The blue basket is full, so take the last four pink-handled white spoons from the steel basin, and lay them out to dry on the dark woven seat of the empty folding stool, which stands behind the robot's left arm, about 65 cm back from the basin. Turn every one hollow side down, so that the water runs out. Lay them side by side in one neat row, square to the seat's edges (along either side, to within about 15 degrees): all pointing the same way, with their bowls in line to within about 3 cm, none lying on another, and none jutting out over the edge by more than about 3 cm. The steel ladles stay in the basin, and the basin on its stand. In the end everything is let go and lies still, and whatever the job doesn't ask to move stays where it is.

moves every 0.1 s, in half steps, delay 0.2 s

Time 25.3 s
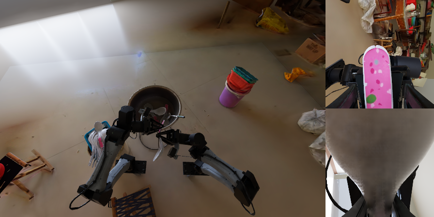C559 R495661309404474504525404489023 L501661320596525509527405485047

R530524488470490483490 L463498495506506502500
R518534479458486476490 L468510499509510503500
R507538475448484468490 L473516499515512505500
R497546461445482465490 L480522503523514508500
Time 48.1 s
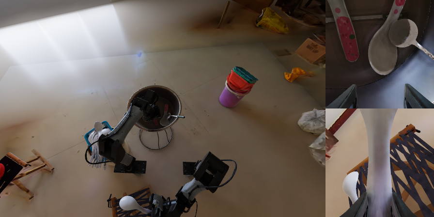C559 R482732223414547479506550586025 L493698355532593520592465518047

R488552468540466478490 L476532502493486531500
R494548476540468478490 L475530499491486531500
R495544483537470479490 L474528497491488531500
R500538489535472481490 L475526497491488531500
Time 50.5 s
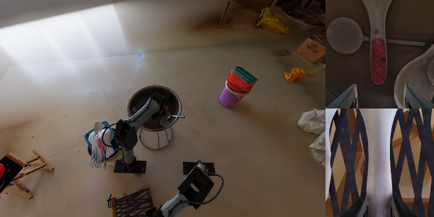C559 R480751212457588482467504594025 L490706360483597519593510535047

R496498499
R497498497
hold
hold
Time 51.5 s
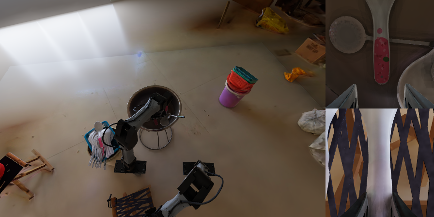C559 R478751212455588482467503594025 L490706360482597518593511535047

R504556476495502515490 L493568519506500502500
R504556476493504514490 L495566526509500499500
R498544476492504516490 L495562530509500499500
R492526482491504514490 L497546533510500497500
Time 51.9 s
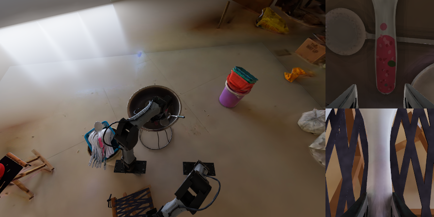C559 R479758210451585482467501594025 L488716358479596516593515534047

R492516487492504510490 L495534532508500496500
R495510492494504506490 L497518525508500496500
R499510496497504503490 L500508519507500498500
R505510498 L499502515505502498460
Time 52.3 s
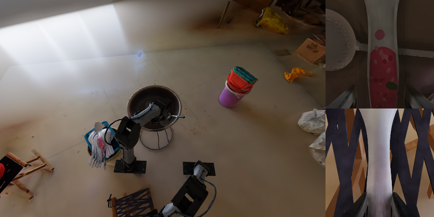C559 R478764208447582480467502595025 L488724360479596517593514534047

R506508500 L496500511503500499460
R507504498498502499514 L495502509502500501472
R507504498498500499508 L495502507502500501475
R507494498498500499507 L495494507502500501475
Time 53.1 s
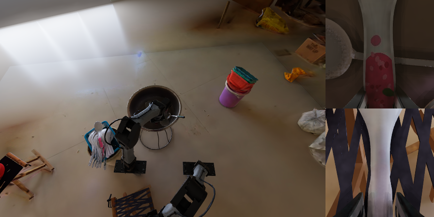C559 R477764207445581479468503595034 L487724362480596519593513534025

R502406535488504510518 L498392499507506492490
R501408562482506515510 L496394488511514487490
R494410575475508521500 L497390484516518478490
R495418577473508522500 L500402481520524473490
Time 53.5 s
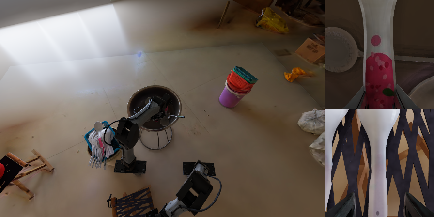C559 R478754210442578477469505595051 L488714364482596521594511533025

R496418563471504526500 L507420481522526470490
R495424543472500524500 L509444482517524472490
R498424542472500524500 L514456486517526472490
R499422544472500524500 L519454490522526470490
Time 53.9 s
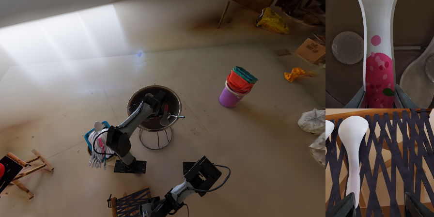C559 R479744225433570474475512596051 L486701361494595531597499524025

R504426542475500523500 L520454490524526470490
R508424543475500523500 L522448491527526467490
R511426545475500523500 L524446492527526465490
R513432545478500520500 L522450491527526467490
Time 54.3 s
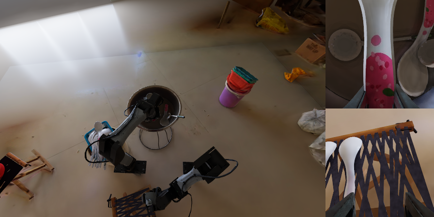C559 R479735234425559470478520595051 L486698357506593537598488513025

R515432546478500520500 L523448489527528465490
R519432547480500520500 L526446488530528464490
R522440546481500517500 L526448488529528466490
R525442547483500517500 L528448487531528467490
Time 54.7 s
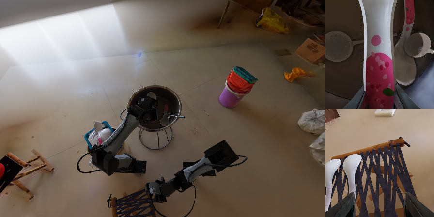C559 R481725243418548468480528594051 L486695354521588543597475502025

R529448549484498514500 L528446487532530465490
R532460546487498508500 L528448487531528467490
R535462545487498508500 L528444482534530465490
R537466543487498506500 L531442479536532464490
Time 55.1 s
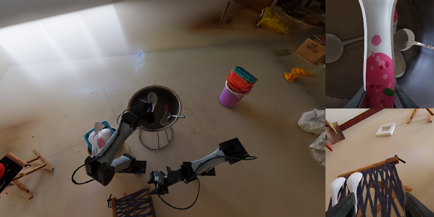C559 R483713254411534469481535592051 L486693350535580548593465490025

R538474541489498502500 L528444480536530466490
R538472541487496502500 L529442479536532466490
R540474542487496502500 L530440477538534467490
R538474537487496502500 L530442475537532469490
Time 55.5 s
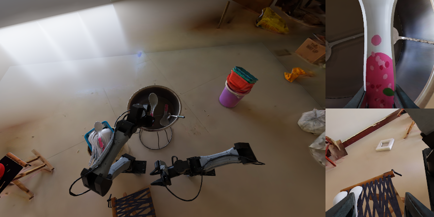C559 R487703264407523472483539590051 L486691346549570551587456478025

R540470531487494502500 L531440469539534467490
R540466531485494501500 L531438467540534466490
R538458531486494503500 L529440468539534467490
R538444529487494508500 L529438466539534467490
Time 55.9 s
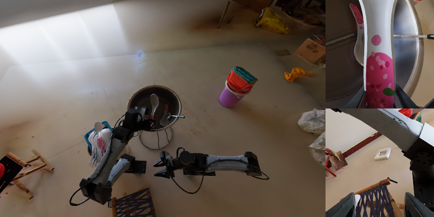C559 R491698274404517477486543589051 L487689342562559552578449464025

R541442528488492510500 L531438462541536468490
R539444523488492509500 L531440462541536470490
R539442521490492511500 L530438458543536471490
R540440519491490512500 L532436454544538471490
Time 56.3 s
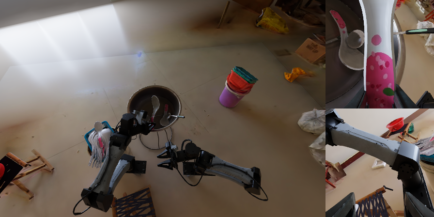C559 R496690285402511484491547588051 L488687337573545551568445451025

R540440519493492512500 L529438455542536473490
R540436519496492511500 L530438453542536473490
R541434517498492512500 L531436450544536473490
R536440517498492510500 L529438449543536475490
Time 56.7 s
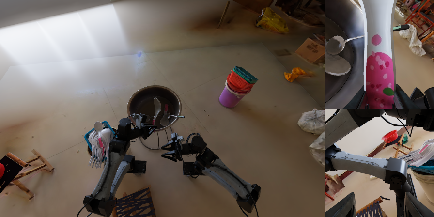C559 R501682295401505490494550587051 L491684332583530546555445437025

R536440519502494511500 L530434447542536473490
R536434519506494513500 L531434445542536473490
R534434517510496512500 L530436447539536474490
R534428519518500515500 L534432442541538475490
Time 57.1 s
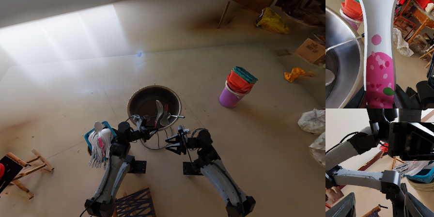C559 R507674303400500496497551586051 L494682327590517540542449425025

R532428518522500515500 L534430442541538475490
R526438511522500510500 L528434446538532478490
R523448508526504510500 L530430447540532476490
R521452506533508510500 L537426445543534475490
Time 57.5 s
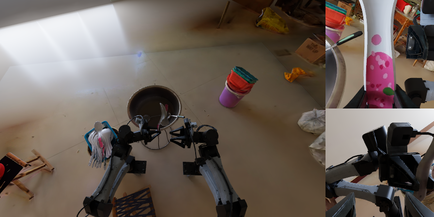C559 R512665310400493502499546589051 L498679322596505528527455415025

R516462502533508510500 L535432449539532476490
R513474500525506507500 L528438459533526478490
R506484494519504505500 L516442468530520481490
R506488496515504505500 L511446470528516482490
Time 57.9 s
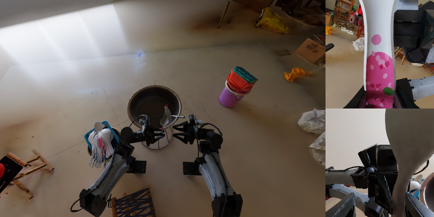C559 R515658314401487506501532595051 L504674317599495513511464407025

R504494499509504503500 L508454471524514485490
R503496503505506504500 L509456469522514487490
R504498506502506505500 L508460471519514488490
R504498506502506505500 L510462474519514488490
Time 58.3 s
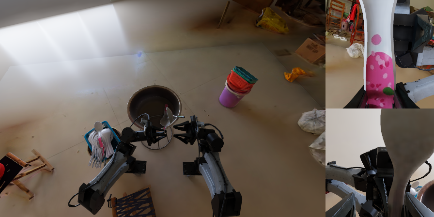C559 R516656313401485505501523597051 L507670315599489508504470405025

R502500505501506504500 L504464476517510489490
R502502505497504503500 L500464477517508489490
R502504507495504502500 L497466478514506490490
R502504505495504502500 L497468480514506490490
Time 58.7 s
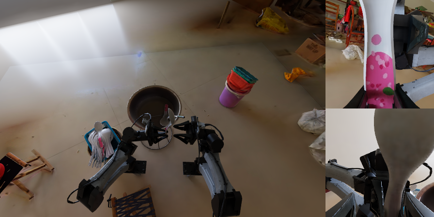C559 R516655313402483505502519598051 L509669314599488504500473404025

R502504505 L496470482512506491490
R501502503 L496470482512506491490
L496474482511506493490
L497480484508506495490
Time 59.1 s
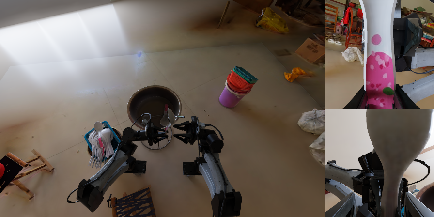C559 R516655313402482507503520598051 L509668314599486503499475403025

L498486489505504498490
L500492494
L501496498
hold
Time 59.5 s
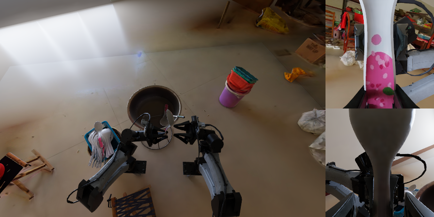C559 R516655313402482508504522597051 L508666312599483500497478402025

hold
hold
hold
L501502503
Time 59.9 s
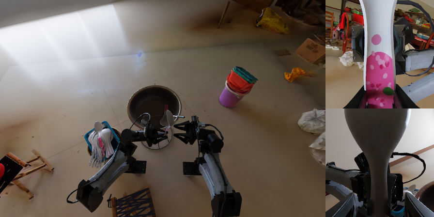C559 R516655313402482508504522598051 L508665312599483500496479402025

L501504503
L501504503
hold
hold
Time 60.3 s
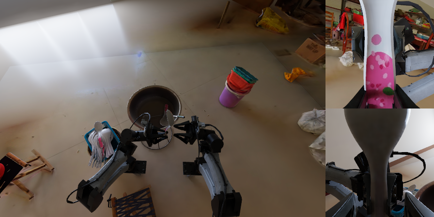C559 R516655313402482508504522598051 L508665312599483500496479402025

hold
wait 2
R485496501
R472492501
R450486503
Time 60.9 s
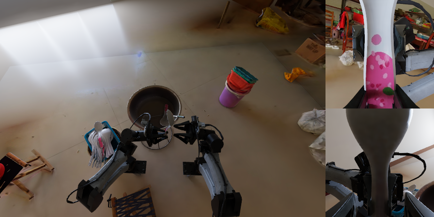C559 R516655313402482508504522598051 L508665312599483500496478402025

R440484514
R442494526497508497500
R448502532495512496500
R464510528496510494500 L501504498
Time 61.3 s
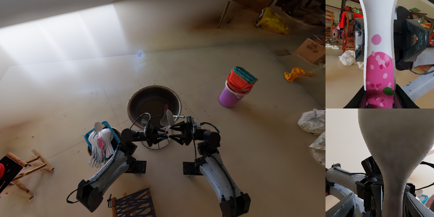C559 R510652310402481502498519598051 L508665312599483500496478402025

R482506519498508495500 L499504497
R496496511503506499460
R499488502504502501460
R499486497504500501468
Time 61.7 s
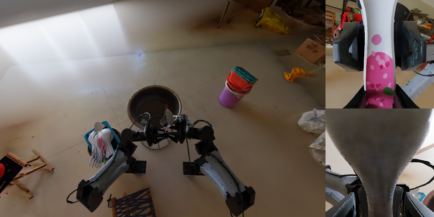C559 R504655315402484508504523597042 L508665312599483500497478403025

R498486499504500501477
R498486499504500501477
R500488500504500501477
R500488500 L501502498500502500515
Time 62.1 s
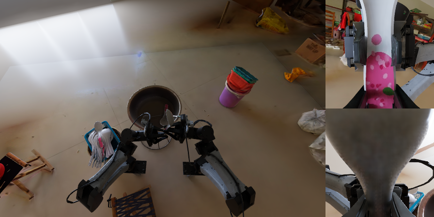C559 R504654315402484508504523597023 L508665312599483501497478402025

R500490500 L501502498500502500515
R506492500 L497504497500502500514
R512500496 L493504502
R522504493501496496490 L484504503
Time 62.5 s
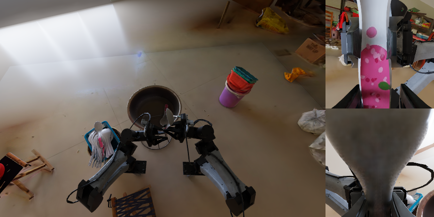C559 R503653315402483509505522598023 L508665311599483499495479402039

R529506489502494490490 L477506504
R532508482501490479490 L470508502
R532512476498484470490 L465510498
R524522464497478456490 L465512502499502502500
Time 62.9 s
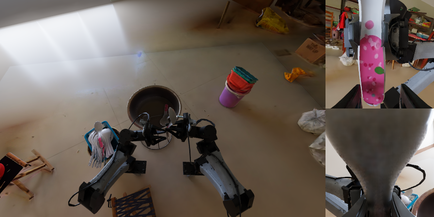C559 R507651316402484511508519598023 L506665312599483499496480402039

R518538457493476449490 L468514501502504505500
R508564448487474442490 L476514506505506508500
R505588440482474438490 L484518514507508511500
R500602423481474436490 L494520521506508513500
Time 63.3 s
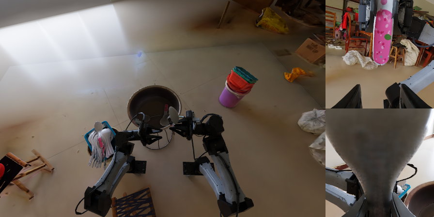C559 R511646315400500508508510599023 L500666313599485500497482402039

R496604405485474435490 L499518527510506512500
R494606394488476438490 L504510529515504512500
R498604406490484445490 L507506534515502512500
R494594421494490453490 L511510540513502511500
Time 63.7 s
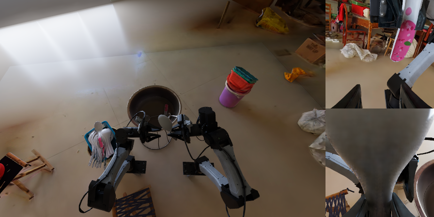C559 R508655307404528497501512599023 L499669317600491496494483402039

R492588435495494460490 L512520543509500512500
R486590446492500463490 L514526543506500513500
R478588456493504466490 L515526542508500513500
R475578459498506471490 L516524538508502513500
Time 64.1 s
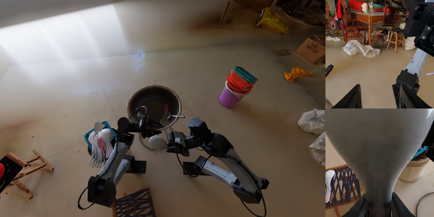C559 R506667291414550486490510599023 L501669322600497493493491401039

R472572460498508476490 L519528535508502513500
R469570461499508478490 L520532533507502515500
R465570462499508480490 L518530532509502516500
R461572460499506480490 L518526532513502517500
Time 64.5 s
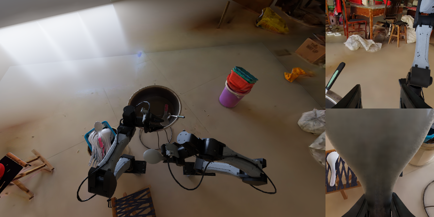C559 R503677283423562483487511599023 L503670329600502492492494400039

R460572458498506482490 L516528531513502517500
R461570456499504485490 L518530528510504519500
R462568452499502485490 L518530526510504519500
R463566450498502487490 L518528526512506519500
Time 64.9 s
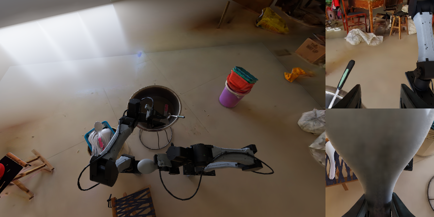C559 R497688273433572483486510599023 L506672336599511490490500400039

R463566448498500487490 L517528523512506519500
R464570447498500487490 L515526523512506519500
R464566447498498487490 L515526518510506519500
R464568447498498487490 L514524516510506520500
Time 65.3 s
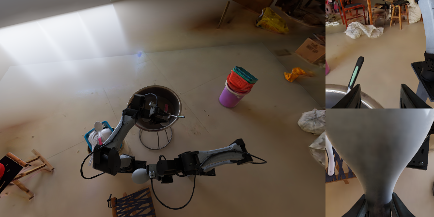C559 R491699265441579484485508598023 L510674341597519488487506401039

R466568447498498487490 L512524515508506520500
R467566445498498489490 L510522514508506518500
R465562445498496489490 L509524512507506517500
R463560444498496489490 L509524510507506517500
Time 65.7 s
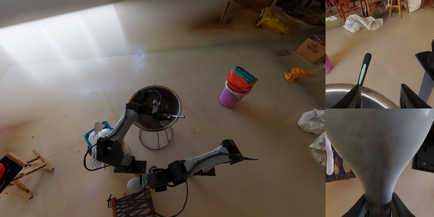C559 R485710257449585485483507598023 L512675345595527487483512402039

R459554443497496490490 L510522508505506517500
R460552441497496490490 L508520507505506517500
R460552441498496489490 L508520507505504517500
R461556443498494487490 L506520506503504516500
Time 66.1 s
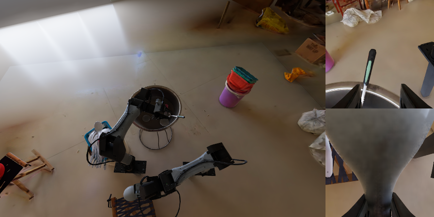C559 R480720250455588486480505598023 L514677347593533486480516403039

R464560447498494487490 L505520504503504516500
R468564448499494485490 L505518504503506516500
R468566448500494483490 L505518504503506516500
R472562449500494481490 L506518502501506515500
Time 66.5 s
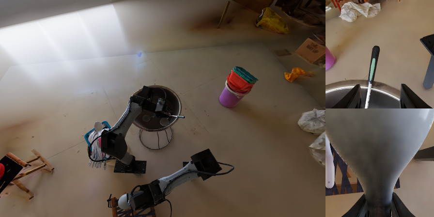C559 R472730241462592487477504597023 L515677349591539486476520405039

R475562453501492479490 L504520501501504515500
R483560460502492477490 L504520501501504515500
R496554469502492477490 L503518499500504513500
R508550477502494477490 L503518499500504513500
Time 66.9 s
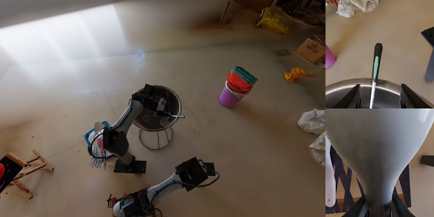C559 R463739233467594489475503597023 L516678351588545485473523406040

R515544482502492477490 L503518499500504513500
R514540484502492477490 L504518501502506513500
R516538486502492477490 L504516501501506515500
R520536490502492477490 L502518501501506515500
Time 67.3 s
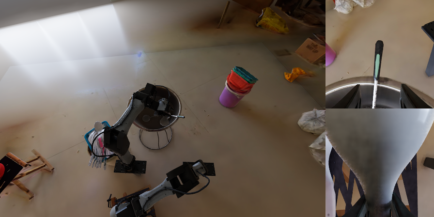C559 R458744229472595490473502596023 L517678352586548486471525408040

R524534494502492477490 L501520498501506515500
R527528497501494479490 L499520496500504513500
R527528497501494479490 L501520496501504515500
R527530497501494479490 L501518496503506516500
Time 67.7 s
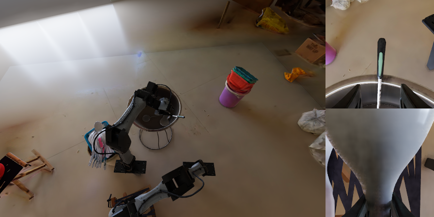C559 R456747227476597491472501596023 L517679353584553486467528410040

R524530498501494479490 L503516499503506516500
R524532498501494479490 L501518498502506518500
R527528501501494479490 L499520496500506517500
R527526501499496480490 L498520495499504515500
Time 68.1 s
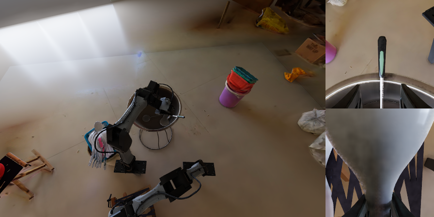C559 R455749227478597493470501595023 L518679353581557486464530412040

R531522503499496480490 L496520492496502511500
R531520503498498482490 L496518492495502509500
R530520505497498484490 L498516493494502506500
R528520504499498485490 L498514493494502506500
